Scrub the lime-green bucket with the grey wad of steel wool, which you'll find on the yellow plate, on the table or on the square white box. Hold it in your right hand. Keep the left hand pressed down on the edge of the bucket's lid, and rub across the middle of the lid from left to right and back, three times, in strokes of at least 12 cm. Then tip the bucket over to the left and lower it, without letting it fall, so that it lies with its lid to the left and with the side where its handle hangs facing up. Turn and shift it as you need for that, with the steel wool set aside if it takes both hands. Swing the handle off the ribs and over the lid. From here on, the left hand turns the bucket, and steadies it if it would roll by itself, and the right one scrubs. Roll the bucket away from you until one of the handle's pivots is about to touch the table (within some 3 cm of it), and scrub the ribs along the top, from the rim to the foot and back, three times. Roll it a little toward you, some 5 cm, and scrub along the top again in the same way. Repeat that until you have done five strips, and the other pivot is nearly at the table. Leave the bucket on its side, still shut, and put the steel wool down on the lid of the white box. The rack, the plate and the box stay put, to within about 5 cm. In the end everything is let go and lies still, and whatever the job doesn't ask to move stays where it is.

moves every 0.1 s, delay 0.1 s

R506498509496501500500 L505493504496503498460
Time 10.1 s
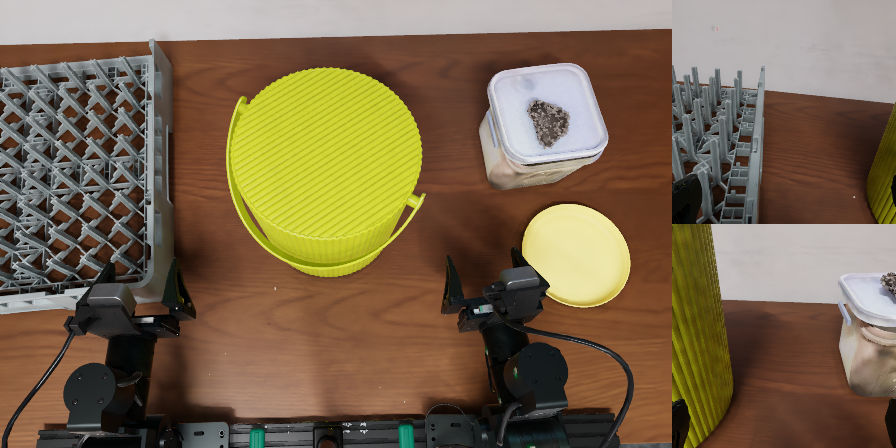C571 R551678299485513598599501515091 L434674296499510600599488503090

R513496518491503500500 L511485508492507497460
R517495524486503500500 L518469512489512495460
R515485526488502500500 L523452515490515492460
R515479528491501500500 L526450516489517490460
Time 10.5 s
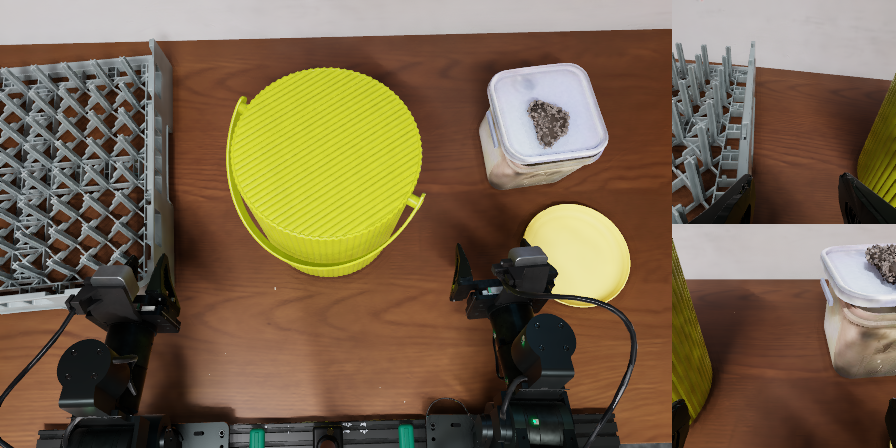C571 R557680306492529595600503507091 L437671299507526596599485497020

R515479529492501500500 L528453516488518489480
R516480530491502500500 L529454515488518489500
R516481530491502500500 L529452516488518489500
R518482530490503499500 L530451516488518489500
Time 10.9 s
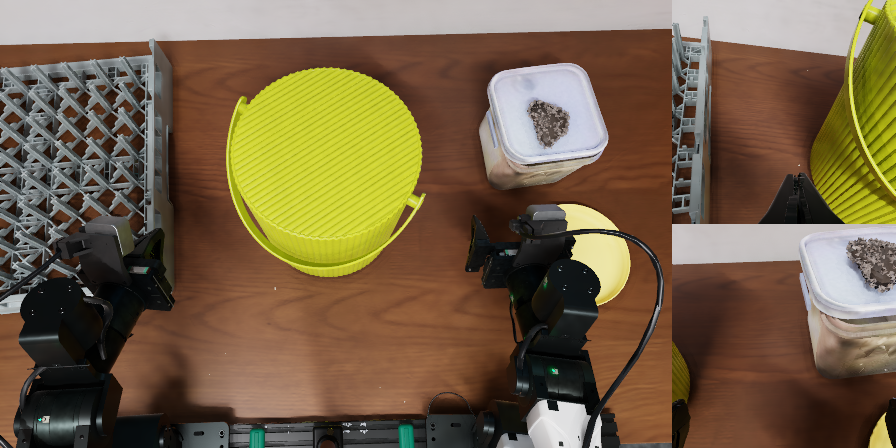C571 R563677315496542590600504503091 L444660305525544586595473486000

R519483530490503499500 L530451517489518489500
R520482531490503499500 L531457518491517490500
R521483531490504499500 L532463518492516490500
R522481531491504498500 L533471517493514491500
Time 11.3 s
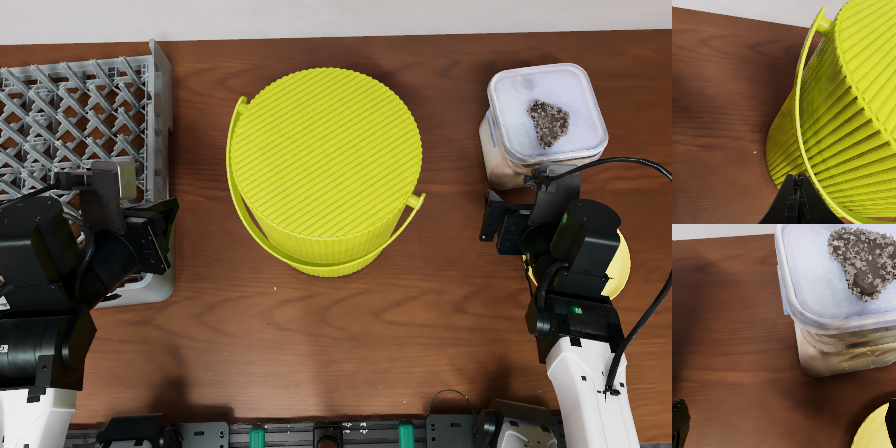C571 R568675324498558582600505499091 L451651311542556572589460479000

R523482531491504498500 L535477518494513492500
R524483531490505498500 L535483518495511493500
R524484531490505498500 L534487518495509494500
R518486523495504497500 L524489511497505495500
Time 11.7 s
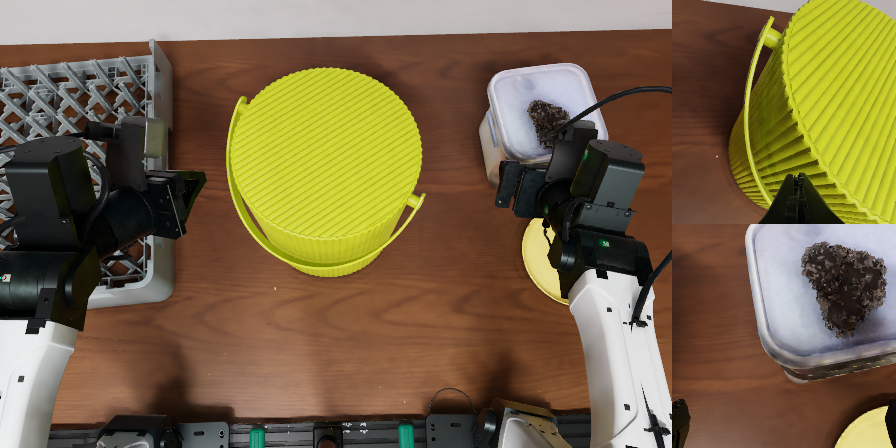C571 R574673333501570572600504494091 L461649318553559561584454472000

R518487520496504497500 L520489510497504495500
R517489518494504498500 L519488511498504495500
R518489521494504498500 L521489513498504495500
R514491516497503498500 L516491508499503496500
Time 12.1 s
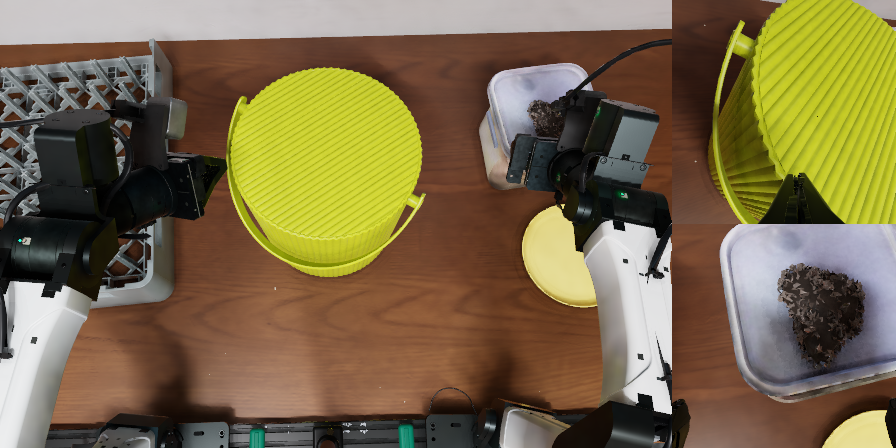C571 R578671339504575566600503491091 L467649322556560556582450471000

R512492513497502498500 L511489504500502496500
R511492511497502499500 L507486503502502497500
R512492513497502498500 L506486503502502497500
R511493512498502498500 L506488503502502497500
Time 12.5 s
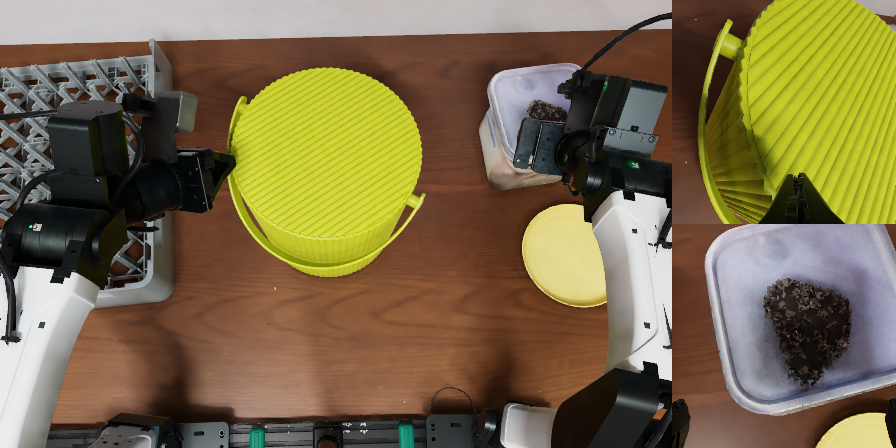C571 R580669342505578562599502489091 L468649322557560555581449472000

R511494511498502498500 L505489502502502497500
R511494511497502499500 L504492501
R511494511497502499500 L503494501
R509495509 L502496501
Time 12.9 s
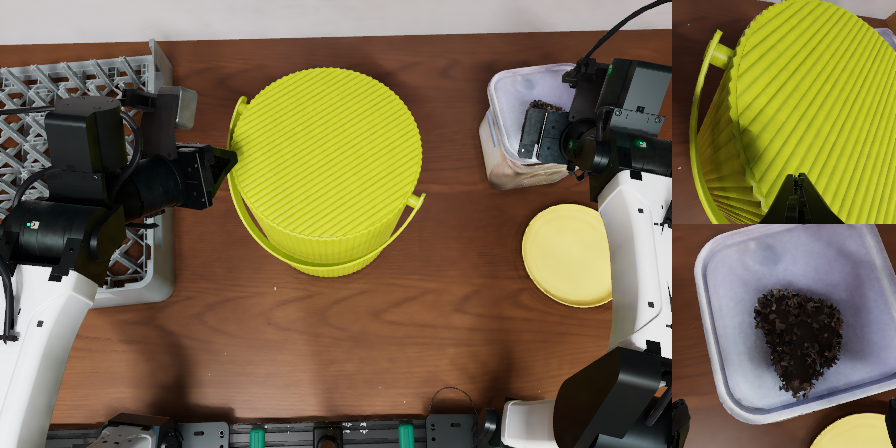C571 R581669344506581559599501488091 L469647323559559555580448470000

R507496506 L501498501
R506497504
R505496504
R505497504
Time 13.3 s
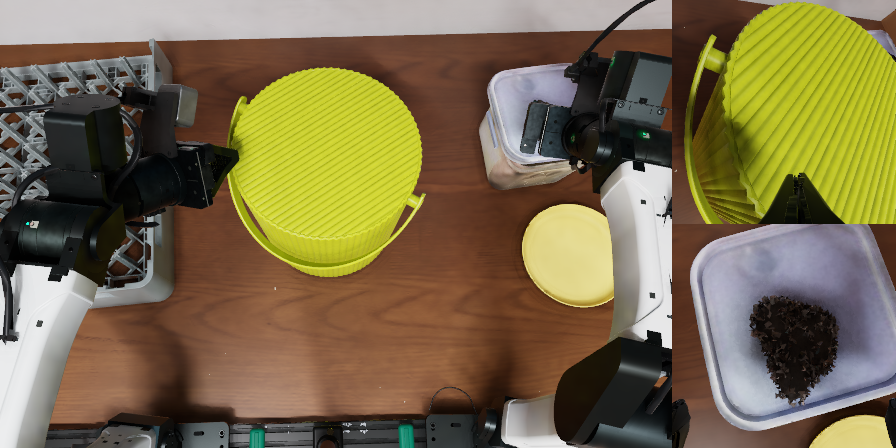C571 R582668345507581559599501487091 L469646323560558555579447469000

R504497503
R503499501
hold
hold
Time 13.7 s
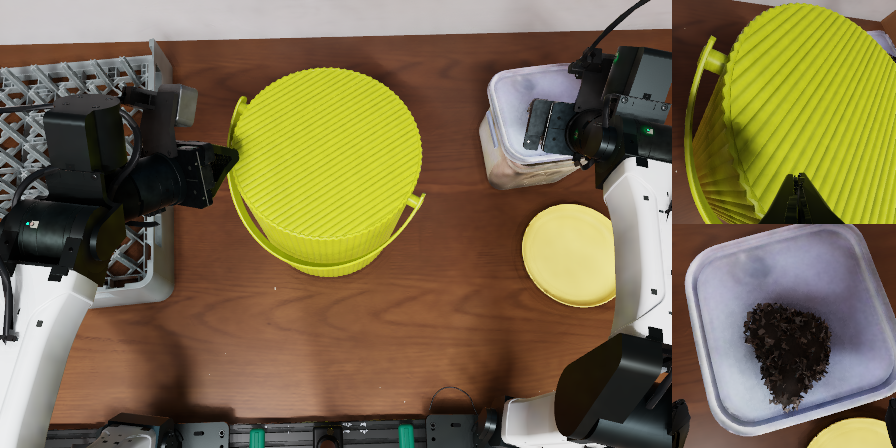C571 R583668346508580559599500487091 L469646323560558555579448469000

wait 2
R500507506
R501514513
R502521518
R501522519
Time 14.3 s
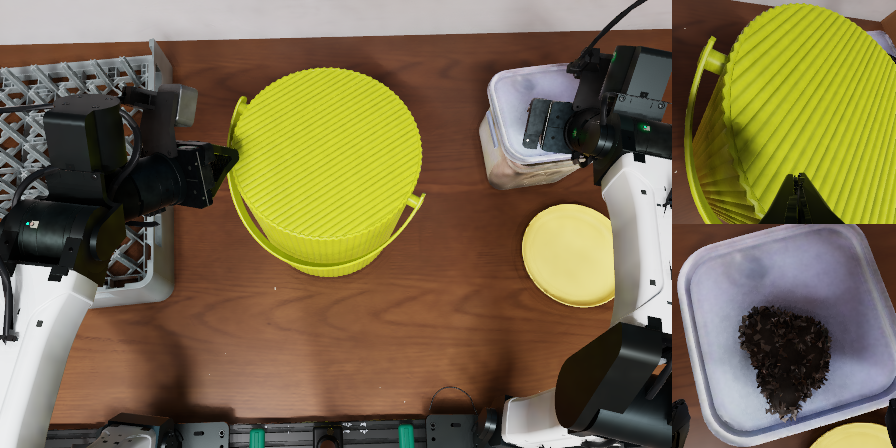C571 R584672349508581558599500487091 L469646323560558555579448469000

R500514513
R499512511
R499511511
R499512511
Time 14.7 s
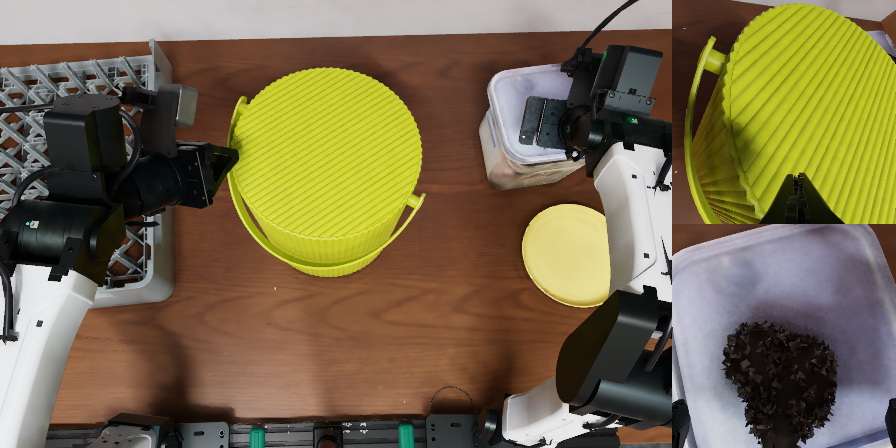C571 R585677353508581558599499486091 L469646323560558555579448469000

R499511508
R498509506
R498508506
R498510506
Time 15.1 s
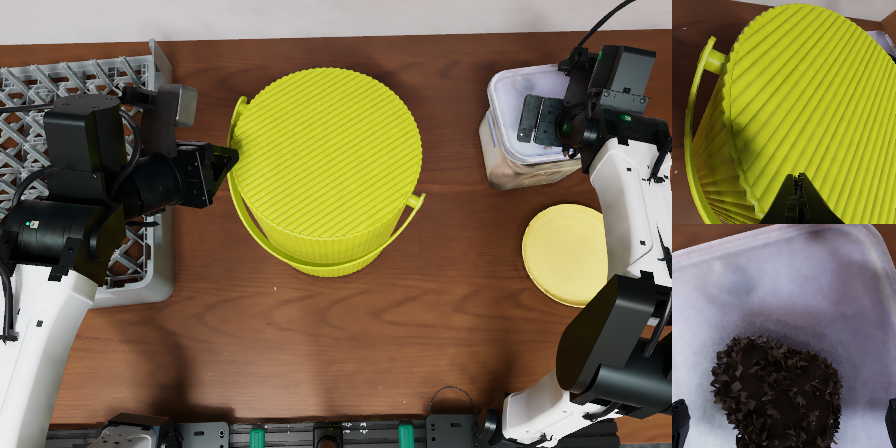C571 R586679355509581559599499486091 L469646323560558555579448469000

R497511505
R497511505
R497510504
R496509502
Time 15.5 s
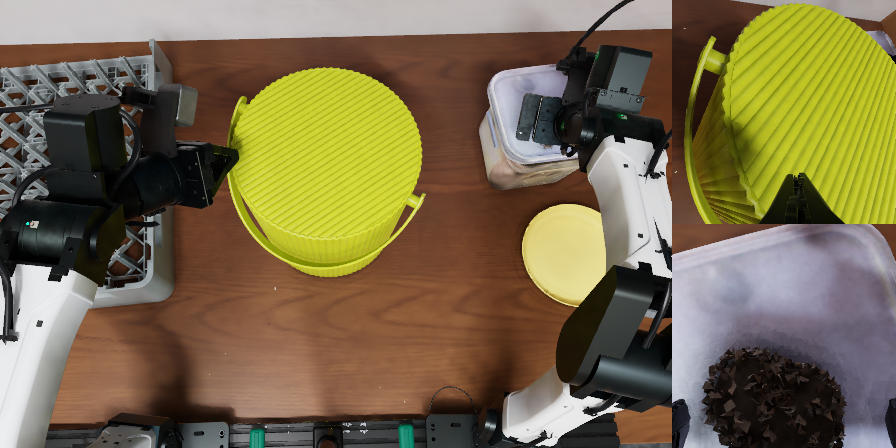C571 R586681356509580559599499486091 L469646323560558555579448469000

R496506501
R496505500
R496505500
R495505500
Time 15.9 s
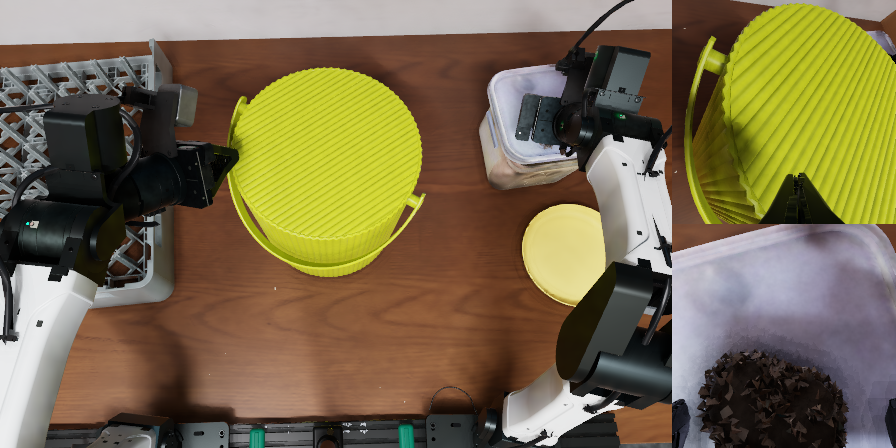C571 R586681357509580559599499486091 L469646323560558555579448469000

R495506499
R496506498
R497505498
R498503499
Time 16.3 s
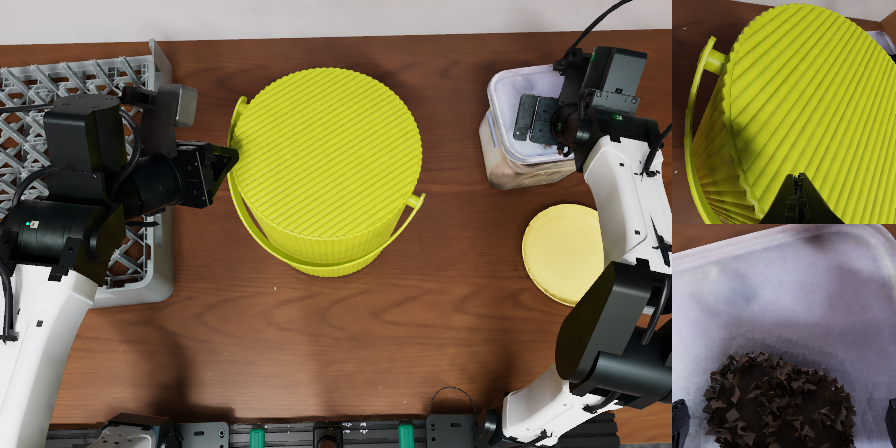C571 R585682357509580559599499487091 L469646323560558555579448469000

R499502499
hold
hold
hold
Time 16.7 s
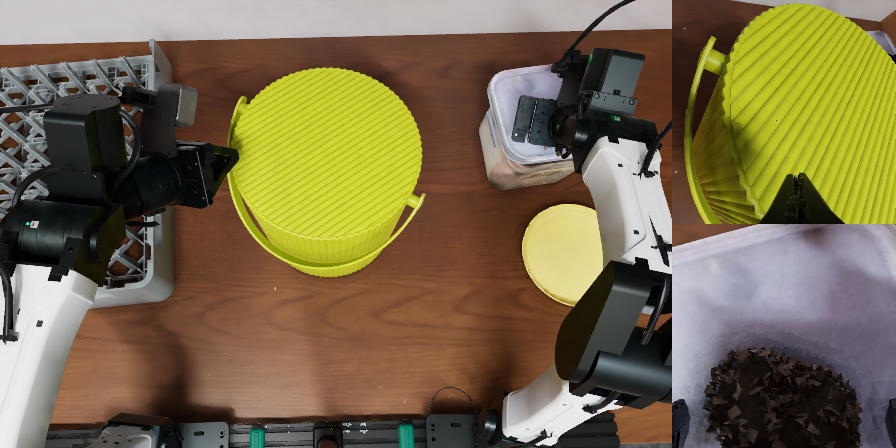C571 R585683357508581559599500486091 L469646323560558555579448469000

hold
R500500500500500500494 L500500500499500501504
R500500500500500500494
R500500500500500500488
R500500500500500500488
R500500500500500500488 L501497500
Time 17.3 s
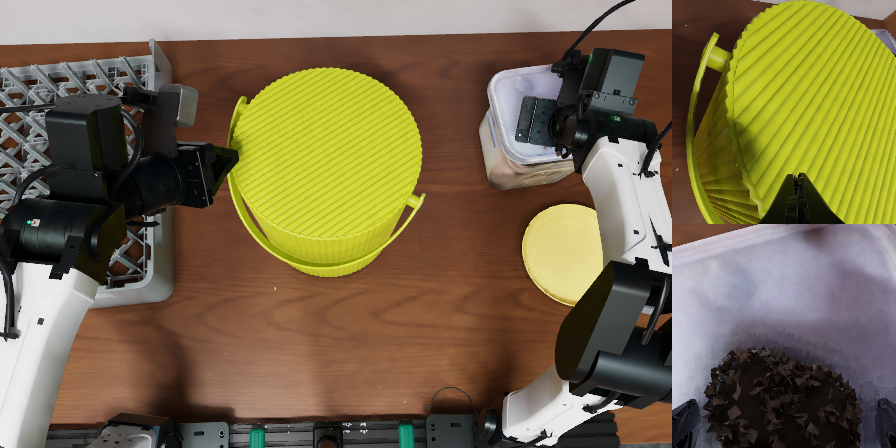C571 R585683357508581559599500486075 L469647323559559555580448470000

R500500500500500500488 L501497500
R500500500500500500488 L501496500
R500500500500500500488 L501496500
R500500500500500500488 L501498500
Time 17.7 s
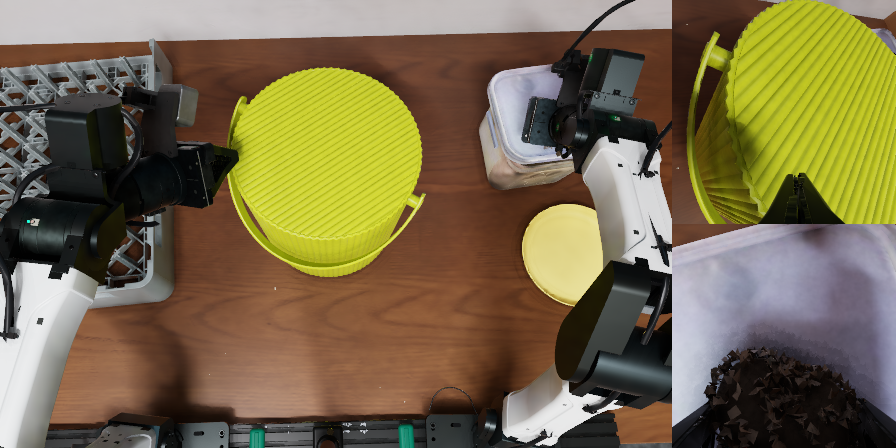C571 R585683357508581559599500486057 L469647323559559555580448470000

R500500500500500500488
R500500500500500500488
R500500500500500500488
R500500500500500500488
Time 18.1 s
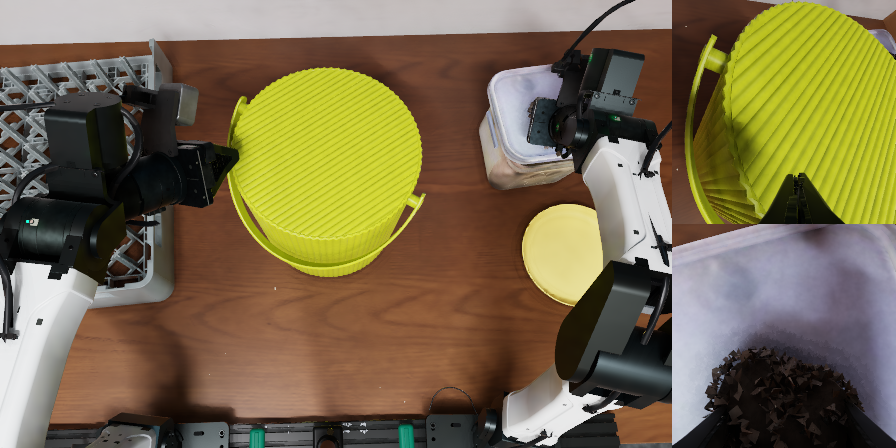C571 R585683357508581559599500486045 L469646323559559555580448470000

R500500500500500500488
R500500500500500500494
R500500500501500500494
R500485500500500500494
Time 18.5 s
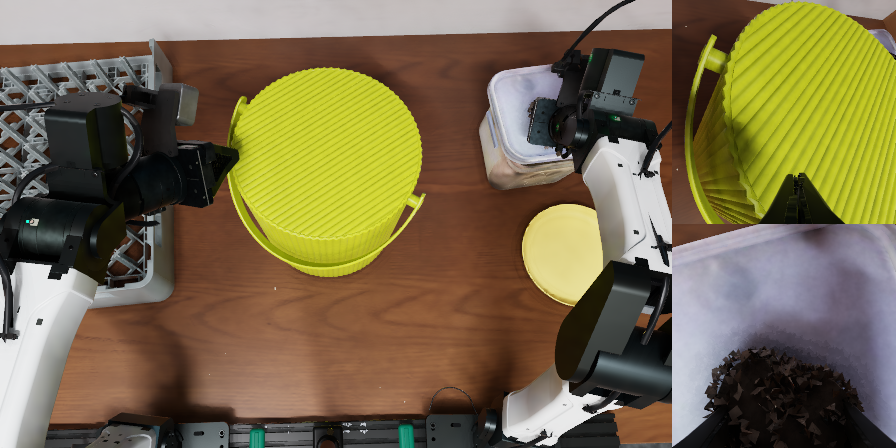C571 R585683357508580559599500486045 L469646323559559555580448470000

R499470499500500500504
R500468501
R493457505505498499500
R484453501505495499500
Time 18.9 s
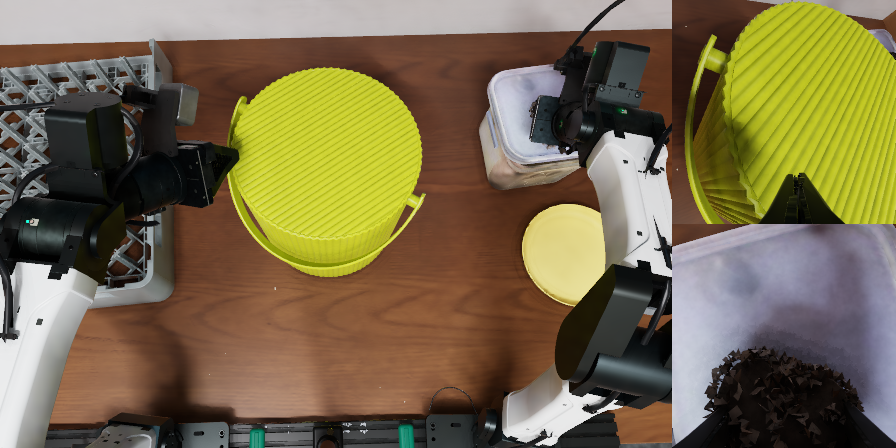C571 R584680355508583555599500487045 L469646323559559555580448470000

R478447500506493499500
R473442499509491499500
R469440497510490499500
R464443495509488499500
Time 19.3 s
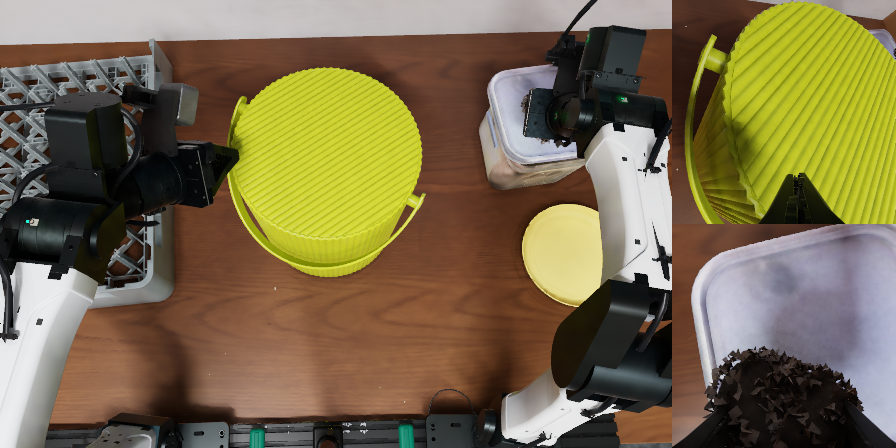C571 R577671353504583555600500493045 L469646323559559555580448470000

R471452497508490499500
R471454496508490499500
R469454493508489500500
R463450492508487500500
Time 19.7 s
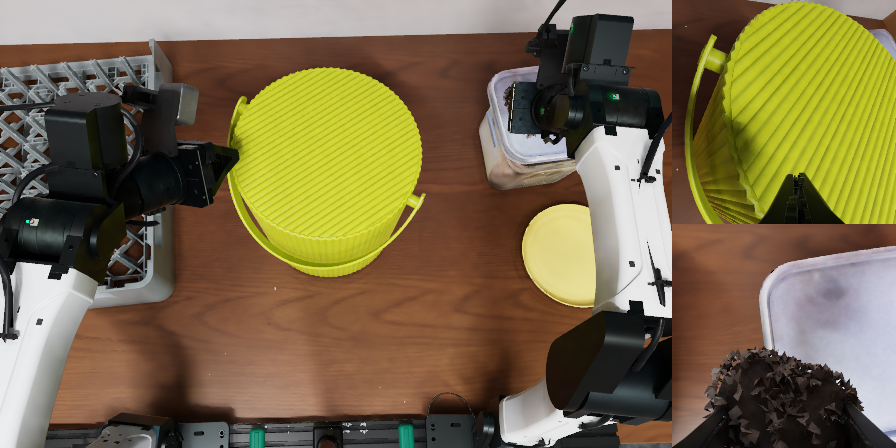C571 R567664351499583556600501501045 L469646323559559555580448470000

R471452494509489500500
R471452494509489500500
R469454491508489500500
R463452490508487500500
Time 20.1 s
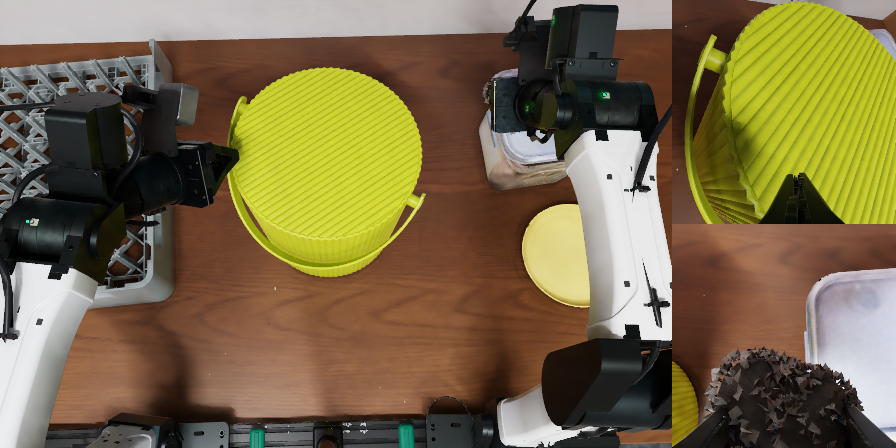C571 R557657349493582557599501511045 L469646323559559555580448470000

R463451490509487501500
R466453490509488501500
R466458490508489501500
R466462489508489501500
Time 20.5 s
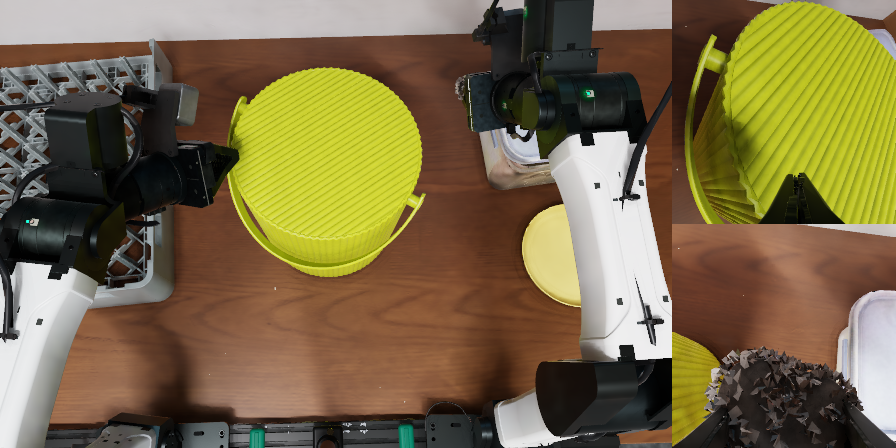C571 R546650347486581557598501522045 L469646323559559555580448470000

R465466489508490501500
R465469487507490501500
R465472487507491501500
R466473488507492501500
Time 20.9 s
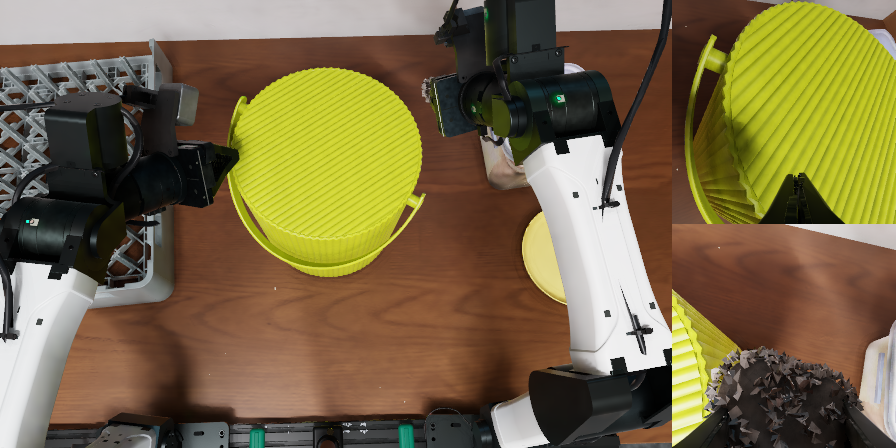C571 R534647344480580557594501533045 L469646323559559555580448470000

R468476488507493502500
R468478489507494502500
R469479490507495502500 L501508500
R470483489506495501500 L503516501
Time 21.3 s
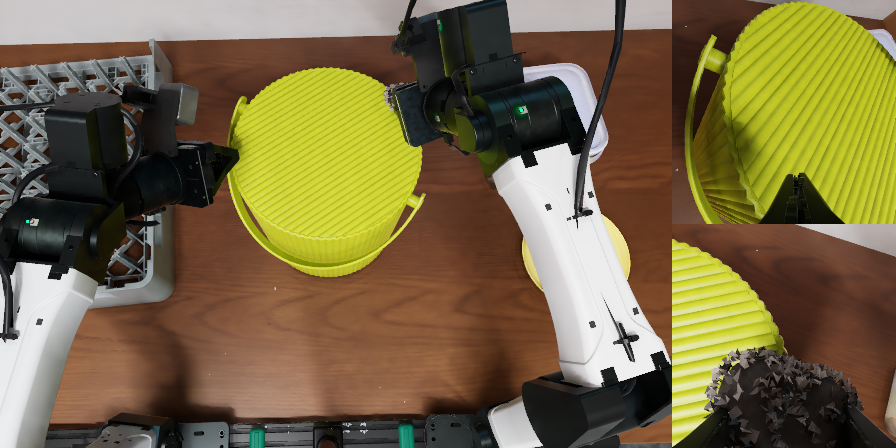C571 R521646341473578556591501541045 L469646323559558556580448469000

R470486489505496501500 L502520499
R471488489505496501500 L501518498
R470490490504496502500 L500514498
R471491491503496501500 L499512498
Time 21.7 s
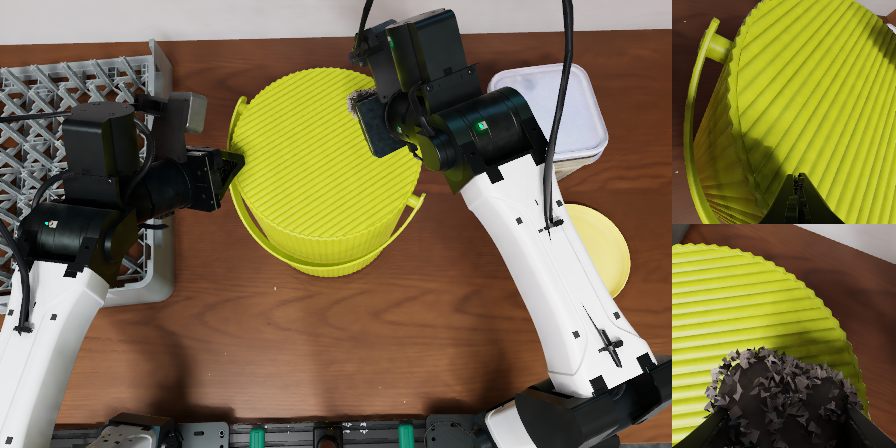C571 R510645338469577556588500548045 L470653324559559555580448469000

R471492492503496501500 L499507497
R469493493503495501500 L499506496
R468494496504495501500 L499506496
R467494496504495501500 L498506496
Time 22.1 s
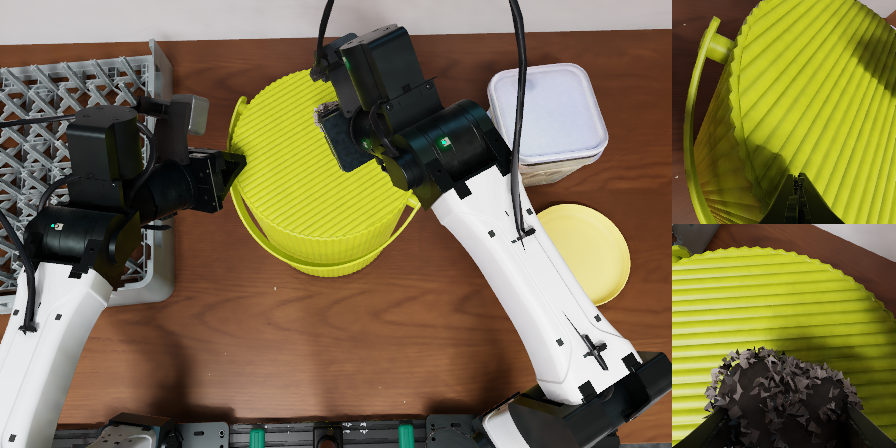C571 R499646334465576554584500554045 L470653324560558556580449468000

R468492496504495502500 L498506496
R469491497503496502500 L498506496
R479488500504498502500 L499506496
R482491501504499502500 L499506497
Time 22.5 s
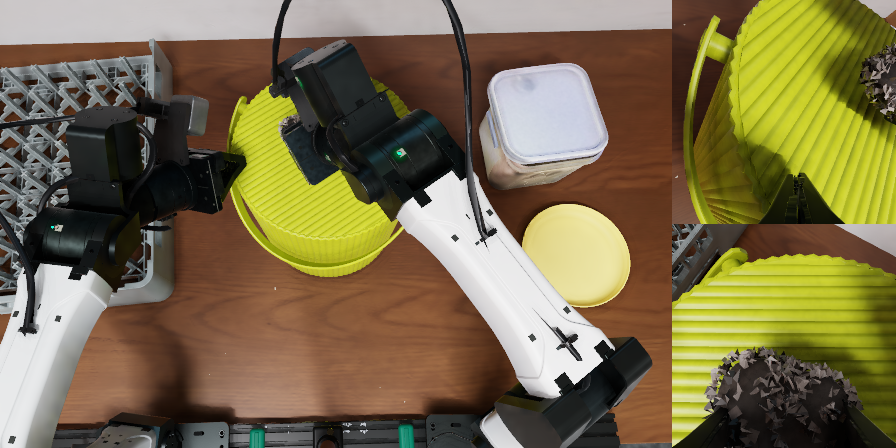C571 R489648331462577552581500559045 L470653324560557556580449468000

R484493502504499502500 L499506498
R484496501503499502500 L499505498
R488497501 L499505498
R492499501 L499505499
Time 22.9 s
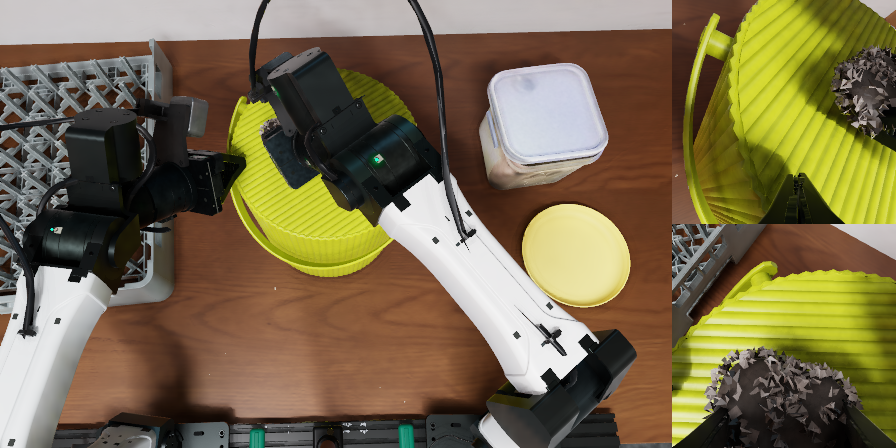C571 R484649331460575553580500561045 L470653324560557556579448468000

R495501502 L499504499
R496504501 L499504500
R497507500 L499504500
R497506500 L499504500
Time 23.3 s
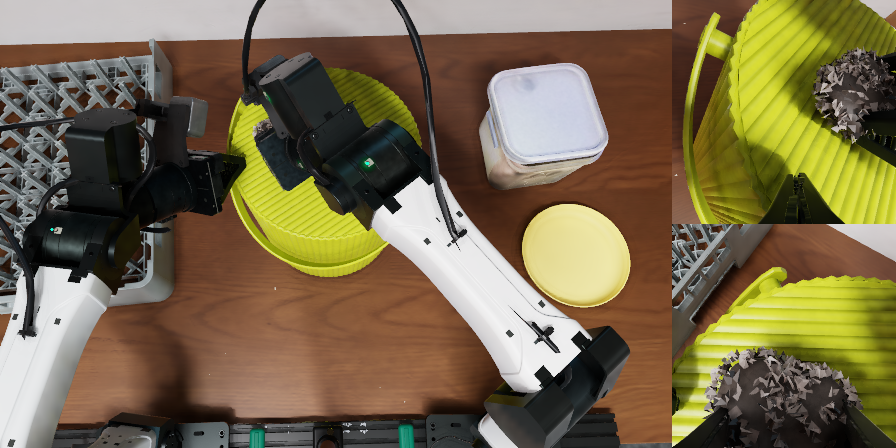C571 R482650331460574553580500560045 L470653324560557556579448468000

R497505500 L500504500
R498503500 L500504500
L500504500
L500504499
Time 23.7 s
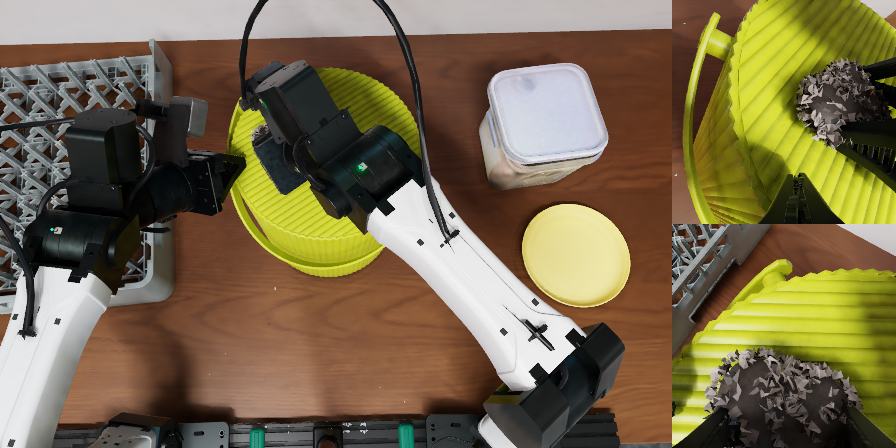C571 R481652331460574553580500560045 L470653324560557556579448468000

L500504499
L500504499
L500503499
L500504499
L500503500
L500504500
L500504499
L500503500
L500504500
L500503500
L500504499
R515503500 L500505500
R529506500 L500507499
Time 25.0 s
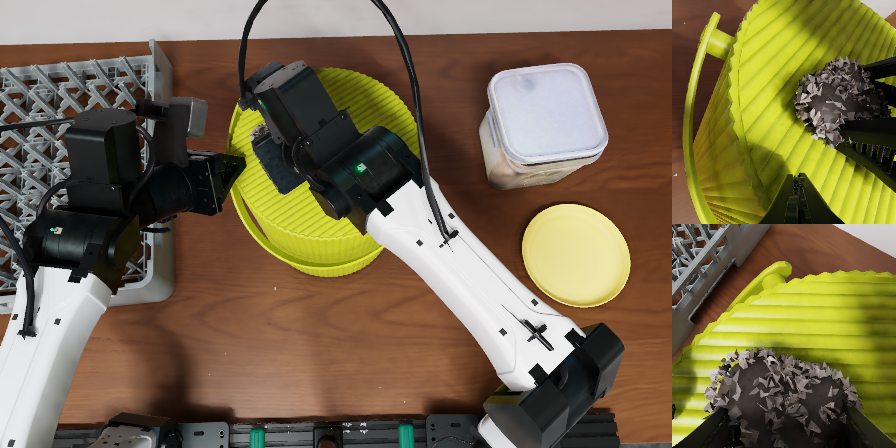C571 R481652331459573555580500560044 L470653324560557556579448468000

R541509497 L500508499
R536509498 L500508499
R535509498498497497500 L500508500
R537509498498496497500 L500508500
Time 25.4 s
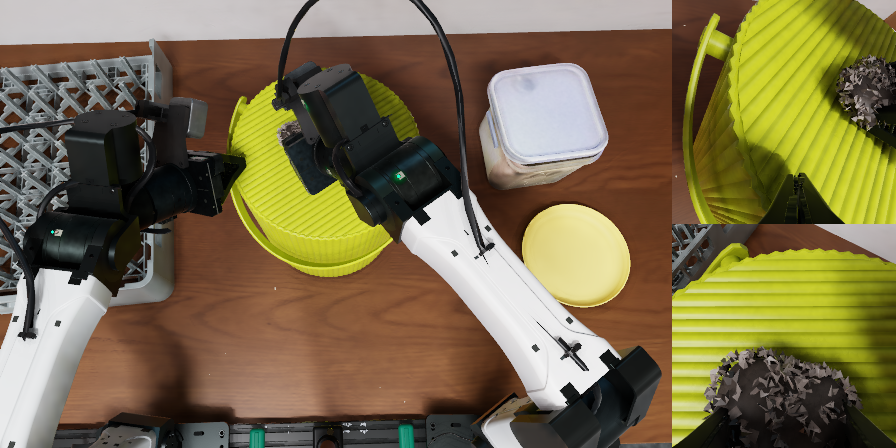C571 R491652332459572556581501559044 L470653324560557557579448468000

R546508498498497497500 L500508500
R549509498498497497500 L500508499
R547509497498497497500 L500508500
R545509496498496497500 L500508500
